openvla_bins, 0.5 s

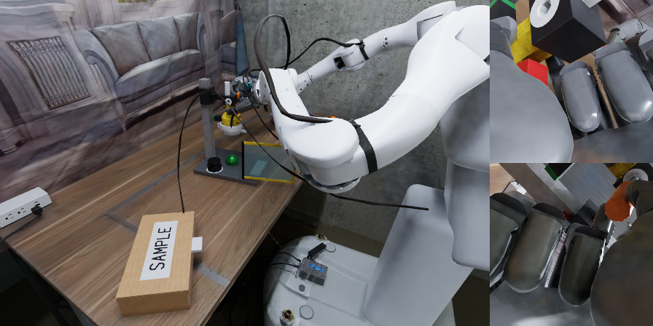R -23 -263 969, -12 71 -70, 99 2 -15, 15, tips -39 -148 233, -38 -175 234, -13 -141 136, 7 -140 130, 21 -146 122. L -53 -197 912, -92 -1 40, 36 -47 81, 28, tips -60 151 219, -60 189 219, -25 149 130, -6 151 126, 10 156 118. Camera 546, 0 -86 -51

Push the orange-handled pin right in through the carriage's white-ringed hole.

125 132 121 128 128 128 0 128 128 128 128 128 128 128 128 128 128 128 128 128 128 128 128 128 128 128 128 128 1 128 128 128 128 128 128 128 128 128 128 128 128 128 128 128
